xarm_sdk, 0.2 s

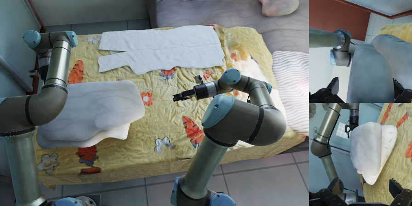R 516 -147 171, -19 97 -15, 35 -8 -93, 88. L 505 460 180, -93 -19 -32, 27 23 -94, 88. Camera -4 -6 1125, 46 -4 -89, -3 -100 3
right.set_servo_cartesian([515.6, -146.8, 170.8, -99.1, -18.8, 14.0])
right.set_gripper_position(850)
left.set_servo_cartesian([504.9, 460.1, 179.6, -108.7, -9.1, 104.5])
left.set_gripper_position(850)

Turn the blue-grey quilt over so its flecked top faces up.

right.set_servo_cartesian([517.7, -134.8, 159.5, -96.9, -18.5, 13.3])
left.set_servo_cartesian([504.8, 462.7, 180.7, -109.2, -7.8, 108.1])
